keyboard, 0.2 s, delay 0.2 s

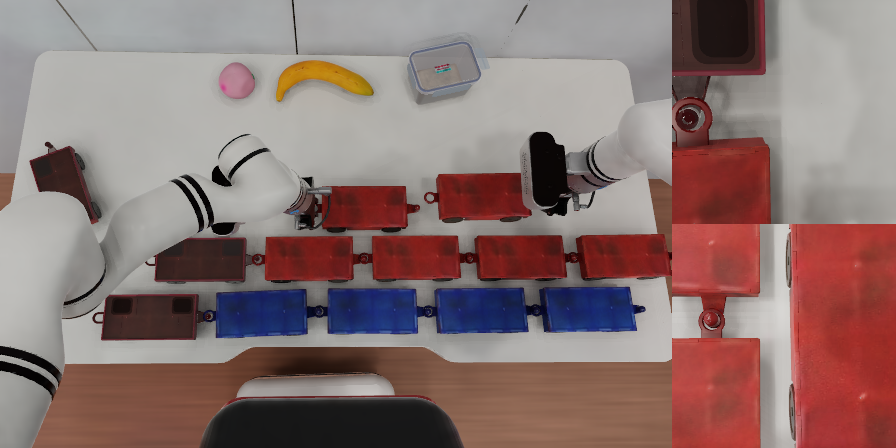R 365 764 254, 1 100 9, -2 -9 100, 13. L -17 818 245, 18 97 17, 0 -17 99, 21. Camera 858, 3 97 26, 100 -3 0

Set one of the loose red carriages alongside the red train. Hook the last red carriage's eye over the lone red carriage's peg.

R> a6 f19 s2 x13 L> x21
